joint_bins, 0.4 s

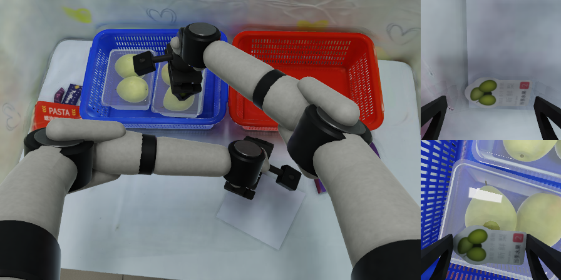R joints -55 -7 -59 -52 -15 28 -69, 520 115 110, -6 23 -97, 97 24 0, 72. L joints -52 13 -90 -99 -8 60 -51, 323 -54 30, 0 0 -100, -93 36 0, 89. Camera 88 -14 826, 37 6 -93, 5 -100 -5

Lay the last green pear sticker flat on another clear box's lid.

128 129 128 127 129 129 129 199 134 128 126 131 125 127 132 253
